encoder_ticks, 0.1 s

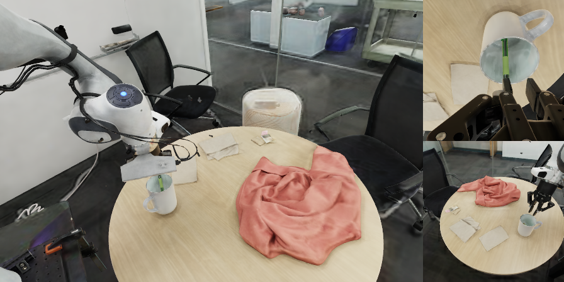R joints 13 9 -5 -144 47 155 -104, 478 95 188, 11 31 -94, -93 36 1, 23. Camera 342 -535 745, 39 70 -60, 83 -54 -9
2201,2150,1993,411,2580,3816,865,23

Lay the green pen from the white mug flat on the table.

2197,2154,1995,419,2592,3813,848,23
